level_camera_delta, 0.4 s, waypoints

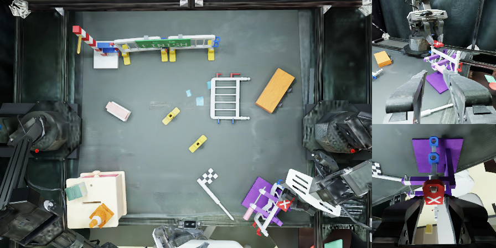R 261 695 -200, -28 87 -41, 84 1 -55, 29. L 26 662 -291, 90 -1 43, 43 -3 -90, 21. Camera 853, -3 100 2, 100 3 0

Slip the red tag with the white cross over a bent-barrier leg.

R502500498500500499471 L500501500499501499501
